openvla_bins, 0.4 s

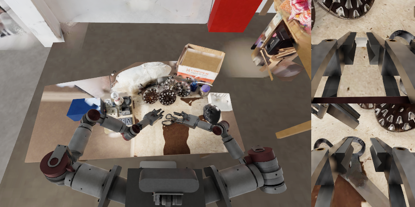R 141 91 1218, -69 -21 69, 57 -74 35, 26. L 45 62 1251, 48 -27 83, 78 56 -27, 15. Camera 1191, 1 -42 -91

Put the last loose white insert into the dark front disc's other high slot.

128 128 128 128 128 128 83 129 127 130 156 151 125 44
